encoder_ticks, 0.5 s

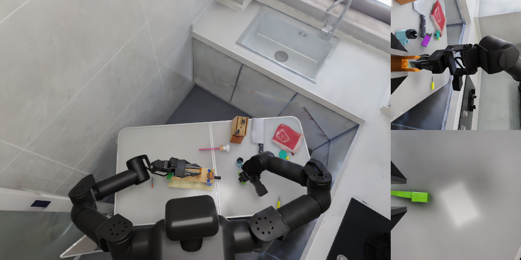R joints -72 -69 108 -111 70 -50 36, 252 -313 67, -2 -1 -100, -42 91 0, 30. L joints -50 53 -86 -113 43 -5 -32, 282 -46 244, -15 -95 -26, -99 15 0, 19. Camera 76 -20 1373, 35 -2 -93, -8 -100 0
1226,1268,3282,783,2847,1480,2454,30,1481,2650,1066,765,2540,1994,1688,19

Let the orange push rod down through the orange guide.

1226,1268,3282,783,2847,1480,2454,30,1497,2636,1058,799,2524,1968,1682,5
